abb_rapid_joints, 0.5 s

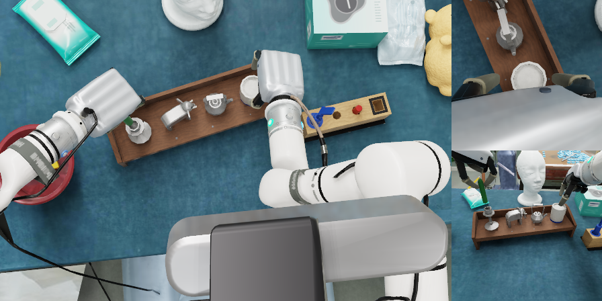R joints 91 -80 4 -101 22 71 -25, 485 -105 158, 9 42 -90, 98 -21 0, 62, tips -6 59 133, -6 140 139, -13 89 82, -31 89 77, -50 95 73. L joints -92 -57 36 -95 81 56 -11, 435 148 216, 2 0 -100, 59 -81 1, 15, tips -6 74 128, -5 114 134, 6 83 82, 24 84 76, 43 90 74. Camera 210 -16 1111, 15 -2 -99, -12 -99 0
T_ROB_R: MoveAbsJ [91.0,-79.8,4.0,-100.9,22.5,71.2,-25.4], vmax, fine, tool0;
T_ROB_R: g_MoveTo 61.6;
T_ROB_R: Set_thumb [-5.8,58.9,132.6];
T_ROB_R: Set_index [-5.5,140.2,139.4];
T_ROB_R: Set_middle [-13.5,88.6,82.5];
T_ROB_R: Set_ring [-30.9,89.0,77.1];
T_ROB_R: Set_little [-49.6,94.7,73.5];
T_ROB_L: MoveAbsJ [-92.0,-57.2,35.6,-95.1,80.8,56.1,-10.5], vmax, fine, tool0;
T_ROB_L: g_MoveTo 14.5;
T_ROB_L: Set_thumb [-6.0,73.8,127.6];
T_ROB_L: Set_index [-4.6,114.3,134.1];
T_ROB_L: Set_middle [6.3,83.4,81.6];
T_ROB_L: Set_ring [24.3,84.1,76.4];
T_ROB_L: Set_little [43.0,89.9,74.1];

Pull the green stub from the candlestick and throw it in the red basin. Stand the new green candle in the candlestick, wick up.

T_ROB_R: g_MoveTo 68.3;
T_ROB_R: Set_thumb [-5.8,59.2,132.6];
T_ROB_R: Set_index [-5.6,139.9,139.4];
T_ROB_L: MoveAbsJ [-91.4,-58.7,35.1,-95.0,79.3,55.9,-7.9], vmax, fine, tool0;
T_ROB_L: g_MoveTo 0.0;
T_ROB_L: Set_thumb [-5.9,73.6,127.7];
T_ROB_L: Set_index [-4.6,114.2,134.1];
T_ROB_L: Set_ring [24.3,84.1,76.5];
T_ROB_L: Set_little [43.0,89.9,74.0];
